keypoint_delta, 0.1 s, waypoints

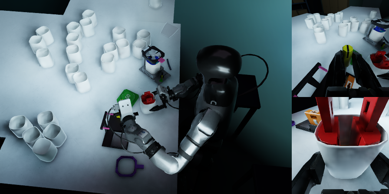R 22 1051 677, -92 31 -25, -26 0 97, 72. L -99 904 582, -30 25 92, 95 0 31, 16. Camera 1090, 0 83 56, 100 0 0

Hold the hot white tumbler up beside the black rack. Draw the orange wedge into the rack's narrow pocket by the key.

R499499499497502514505502489 L543510565360500418405500407
